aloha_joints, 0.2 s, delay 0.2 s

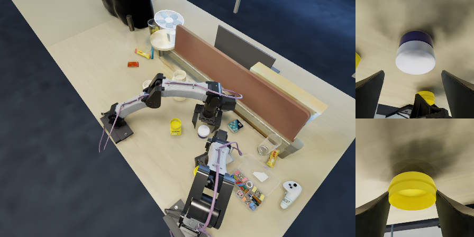R joints 30 96 55 -54 0 43, 185 -176 31, -8 -4 -100, -23 -97 6, 63. L joints -40 144 138 -85 0 -77, 335 -20 69, -2 2 -100, 59 -81 -3, 87. Camera -23 -273 877, 30 41 -86, 79 -61 -1
[-0.705, 2.519, 2.406, -1.487, 0.001, -1.337, 0.99, 0.524, 1.684, 0.964, -0.936, 0.001, 0.751, 0.73]

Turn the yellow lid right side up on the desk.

[-0.670, 2.368, 2.332, -1.465, 0.129, -1.313, 1.00, 0.544, 1.480, 0.937, -0.847, -0.114, 0.679, 0.25]
